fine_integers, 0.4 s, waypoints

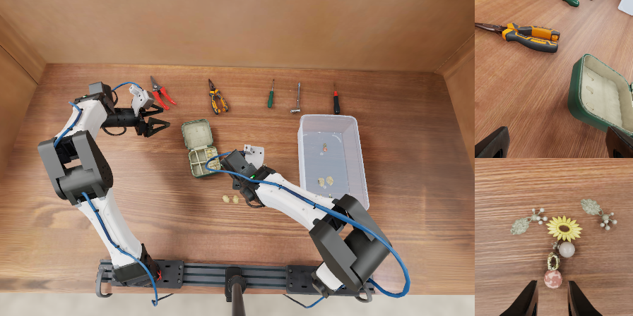R 296 -36 41, 43 -1 -90, -7 -100 -2, 22. L 471 255 95, 33 -81 -48, -86 -47 20, 68. Camera 31 -4 857, 37 1 -93, 3 -100 0
29623,-3629,4054,-30580,1103,-6963,2157,47050,25517,9508,19994,-10407,10095,6819

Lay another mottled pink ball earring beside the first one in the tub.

29614,-3424,1485,-30883,1173,-6589,2566,47068,25524,9528,19993,-10411,10098,6877
